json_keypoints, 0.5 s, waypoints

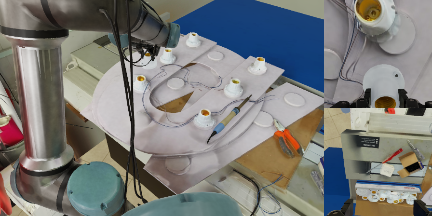R 376 -332 476, 50 -1 -87, -2 100 -3, 88. L 559 641 166, 32 11 -94, -30 95 1, 43. Camera -121 -10 768, 55 46 -70, 64 -77 0
{"right": {"points": [316.3, -330.5, 579.8, 377.6, -385.9, 477.5, 375.3, -278.4, 474.5]}, "left": {"points": [520.6, 628.4, 279.0, 550.0, 671.2, 166.3, 568.7, 611.0, 166.0]}}

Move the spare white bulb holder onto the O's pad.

{"left": {"points": [521.0, 628.5, 317.4, 552.8, 662.8, 204.6, 566.3, 619.4, 204.3]}}
